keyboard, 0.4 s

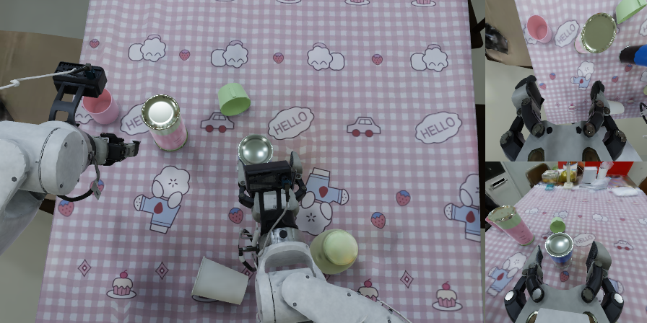R 42 794 234, -13 26 96, 99 1 13, 88. L -230 742 245, 6 92 38, 99 -1 -14, 95. Camera 924, 0 96 28, 100 0 0

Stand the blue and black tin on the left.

R> d48 r25 s11 L> d51 f12 w2 k4 q2 j1 z6
